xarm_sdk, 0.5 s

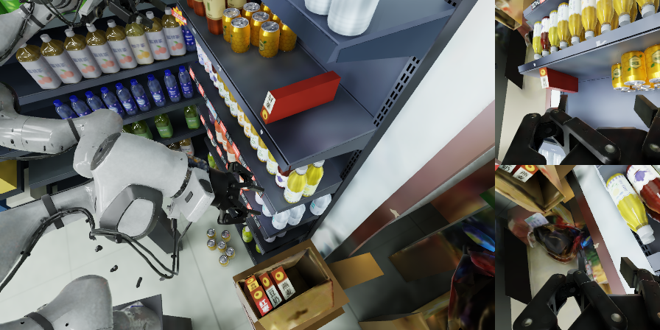R 434 -104 -19, 72 -11 -68, 38 89 25, 52. L 287 423 158, 77 -37 -52, 43 90 -1, 88. Camera 353 -344 545, 13 52 -85, 97 -24 0
right.set_servo_cartesian([433.6, -103.8, -18.6, 159.8, 43.1, 142.6])
right.set_gripper_position(497)
left.set_servo_cartesian([287.3, 422.8, 158.0, -179.2, 58.7, 155.3])
left.set_gripper_position(844)

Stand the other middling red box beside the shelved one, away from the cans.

right.set_servo_cartesian([417.3, -160.0, -69.0, 164.1, 31.5, 136.9])
right.set_gripper_position(495)
left.set_servo_cartesian([287.0, 422.8, 158.0, -179.2, 58.7, 155.3])
